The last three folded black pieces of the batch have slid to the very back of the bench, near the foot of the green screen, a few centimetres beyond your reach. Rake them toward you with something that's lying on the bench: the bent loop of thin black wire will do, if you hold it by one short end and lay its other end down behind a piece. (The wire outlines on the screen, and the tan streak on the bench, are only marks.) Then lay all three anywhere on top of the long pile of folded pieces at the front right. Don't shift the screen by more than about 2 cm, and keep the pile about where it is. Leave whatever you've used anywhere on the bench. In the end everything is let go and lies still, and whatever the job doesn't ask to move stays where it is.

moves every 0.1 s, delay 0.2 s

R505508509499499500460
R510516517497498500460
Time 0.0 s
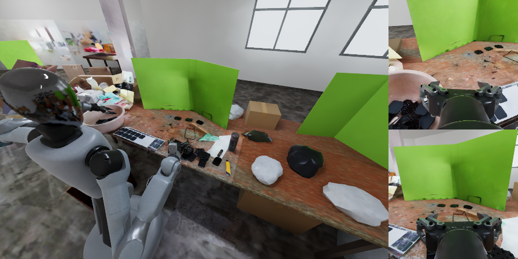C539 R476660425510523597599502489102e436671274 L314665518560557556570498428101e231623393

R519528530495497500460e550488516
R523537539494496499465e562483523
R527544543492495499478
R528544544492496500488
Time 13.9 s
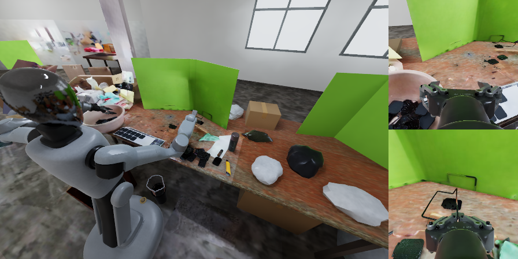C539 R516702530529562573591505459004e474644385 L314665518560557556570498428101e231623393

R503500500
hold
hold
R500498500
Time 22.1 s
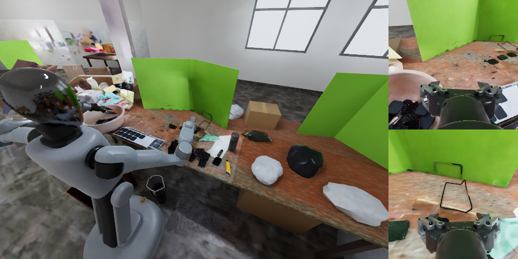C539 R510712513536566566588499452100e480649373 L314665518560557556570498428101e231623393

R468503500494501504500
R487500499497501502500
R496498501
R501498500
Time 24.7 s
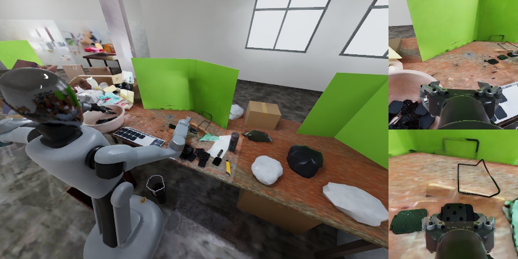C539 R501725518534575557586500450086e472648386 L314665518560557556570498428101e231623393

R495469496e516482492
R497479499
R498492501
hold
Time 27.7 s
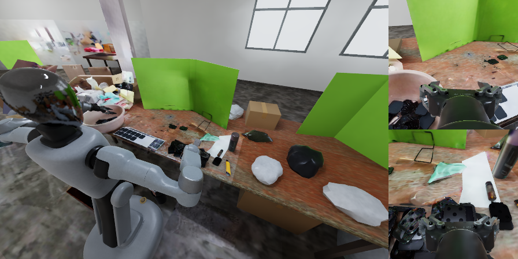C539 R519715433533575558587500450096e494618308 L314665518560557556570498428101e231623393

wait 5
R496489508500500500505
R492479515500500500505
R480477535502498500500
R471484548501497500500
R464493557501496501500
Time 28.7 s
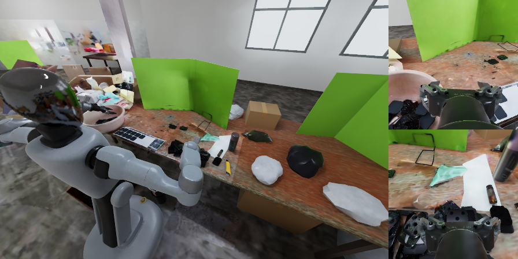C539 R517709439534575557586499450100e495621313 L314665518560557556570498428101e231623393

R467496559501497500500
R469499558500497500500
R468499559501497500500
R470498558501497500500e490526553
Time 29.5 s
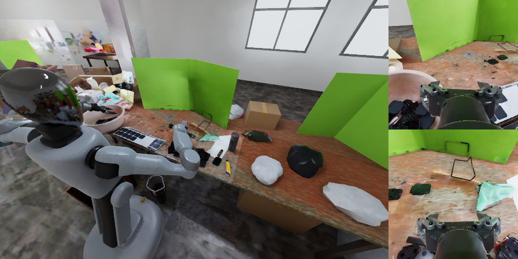C539 R487708489527575561591500459100e490641355 L314665518560557556570498428101e231623393

R471505557
R472511554e471500555
R472512554e467497555
R482510542
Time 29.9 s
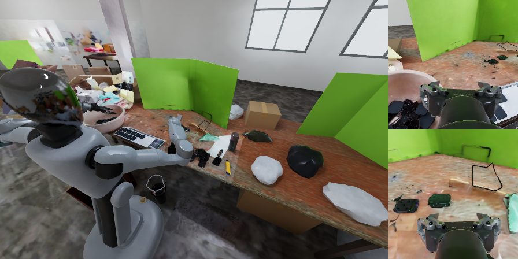C539 R475710509525574562592501461100e481644374 L314665518560557556570498428101e231623393

R488509531
R499506515
R501502505
R504499500
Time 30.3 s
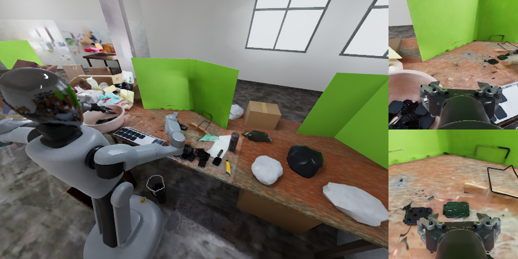C539 R468714523526575562592500461100e472644387 L314665518560557556570498428101e231623393

R502499500
R502499500
R502499500
R502499500
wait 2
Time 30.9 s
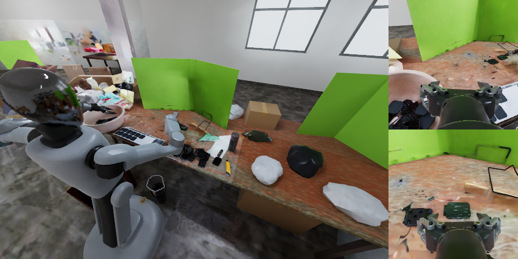C539 R469714523526574562592500461100e471644388 L314665518560557556570498428101e231623393

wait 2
R502508506
R504516512
R506522515
R507524515499502500500
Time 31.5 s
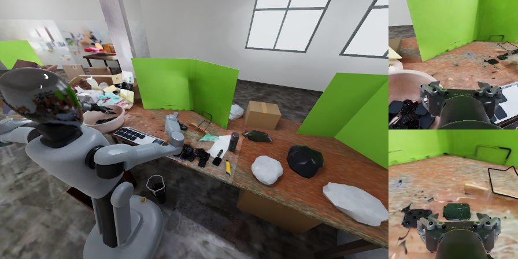C539 R470716525526574562592500461100e469644390 L314665518560557556570498428101e231623393

R507520510
R505515505e491497510
R504512502e495496506
R503510502
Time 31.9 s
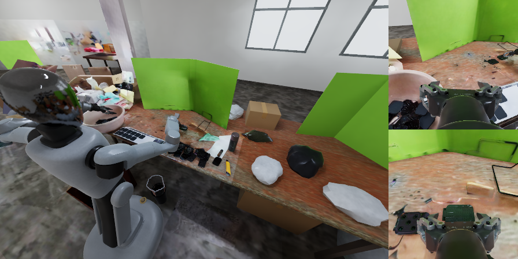C539 R472724529526574561592501460100e464645395 L314665518560557556570498428101e231623393

R499506502500500500465
R499504501500500500465
R499503500500500500472
R499503499499500500479
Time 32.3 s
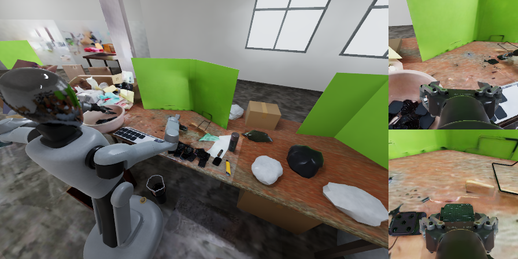C539 R473725530527574561592500460086e463644397 L314665518560557556570498428101e231623393

R499503499499500500479
R498503499499500500479
R497491496
R496479493
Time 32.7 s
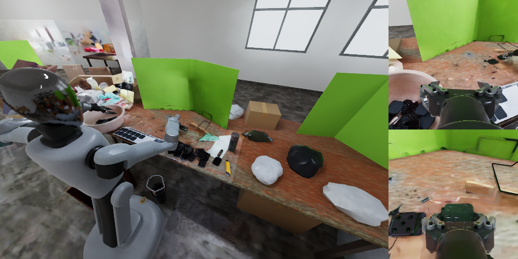C539 R473725530527574561591500460086e463644396 L314665518560557556570498428101e231623393

R495471494
R494470495
R494483497
R496493500
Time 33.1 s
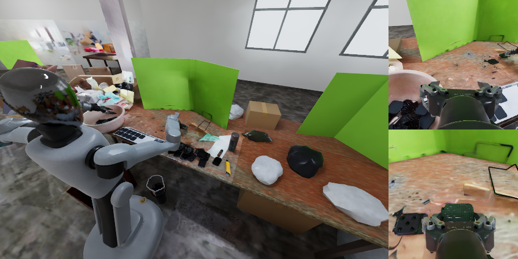C539 R472717527528575561591499459086e467642394 L314665518560557556570498428101e231623393

hold
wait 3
R503495489
R506489479
R512483462
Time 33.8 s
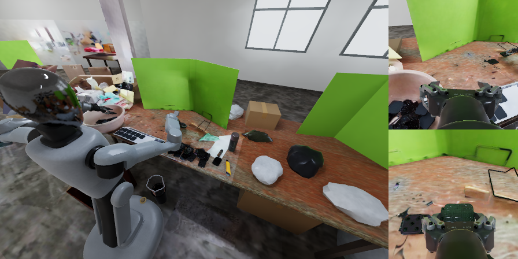C539 R471714526527575561592500460086e471641390 L314665518560557556570498428101e231623393

R511480451
R511485444
R509491442
R510497440e530489444
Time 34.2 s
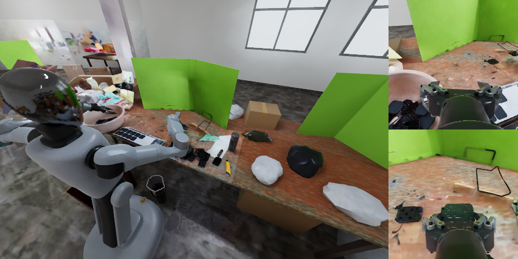C539 R478707508528575560591499459086e482638375 L314665518560557556570498428101e231623393

R512499439e526487443
R513500439
R512502439
R512501439
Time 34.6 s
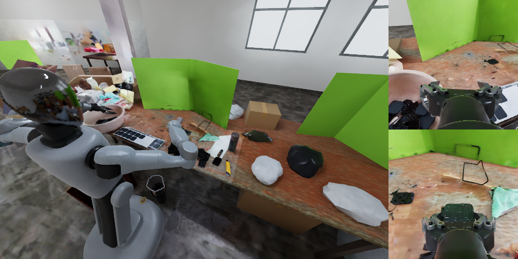C539 R484706483528575561591499459086e493634353 L314665518560557556570498428101e231623393

R512501439
R512503441
R511505444
R508514458
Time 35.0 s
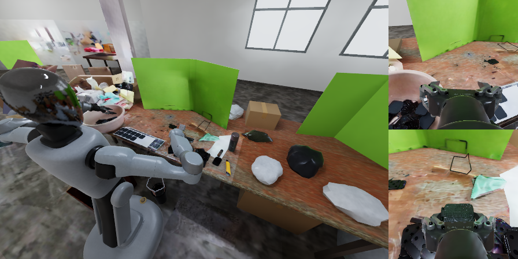C539 R490706459528574561591499459086e497628331 L314665518560557556570498428101e231623393

R506521470
R501522484
R502519491
R500510498500500500514e499507498
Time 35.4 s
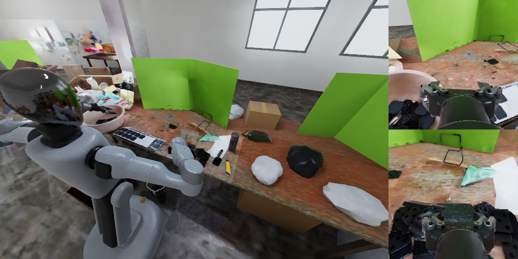C539 R493713446527575561592499460086e496624319 L314665518560557556570498428101e231623393

R500505499500500500511e499505498
R500501501501500500508
hold
hold
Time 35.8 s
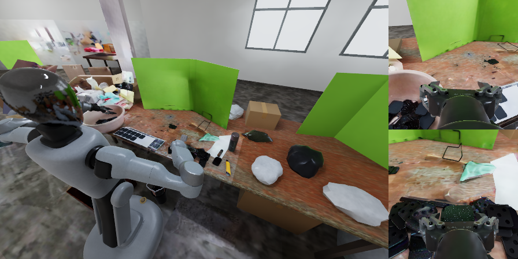C539 R493715446527574561592500460096e496625318 L314665518560557556570498428101e231623393

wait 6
R496490507500500500505
R492479513500500500505
R480476532500498500500
R470482545
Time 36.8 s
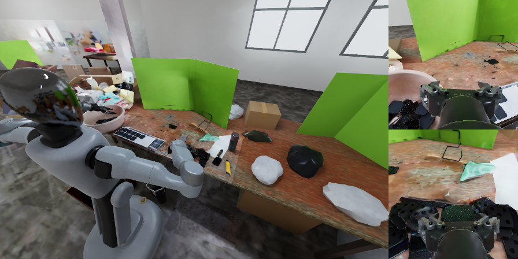C539 R492712448527575561591499459099e496626322 L314665518560557556570498428101e231623393

R464490554501497501500
R466495555501497500500
R468498555
R466498555500498500500
